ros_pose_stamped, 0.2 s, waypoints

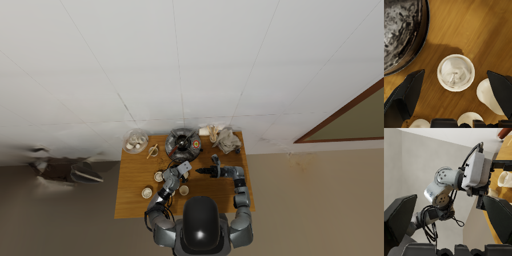R 271 5 198, 3 99 17, 18 16 -97, 81. L 285 90 65, 22 -35 -91, -85 -53 0, 81. Camera 63 34 1166, 42 0 -91, -1 -100 -1
right_pose: {position: {x: 0.2706, y: 0.0046, z: 0.1978}, orientation: {x: -0.644, y: -0.048, z: -0.080, w: 0.759}}
right_gripper: {position: 0.0806}
left_pose: {position: {x: 0.2855, y: 0.0904, z: 0.0653}, orientation: {x: 0.854, y: -0.475, z: 0.185, w: 0.105}}
left_gripper: {position: 0.0808}

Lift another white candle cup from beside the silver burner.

right_pose: {position: {x: 0.2692, y: 0.0028, z: 0.1991}, orientation: {x: -0.641, y: -0.036, z: -0.094, w: 0.761}}
right_gripper: {position: 0.0817}
left_pose: {position: {x: 0.2858, y: 0.0884, z: 0.0422}, orientation: {x: 0.855, y: -0.474, z: 0.184, w: 0.104}}
left_gripper: {position: 0.0818}
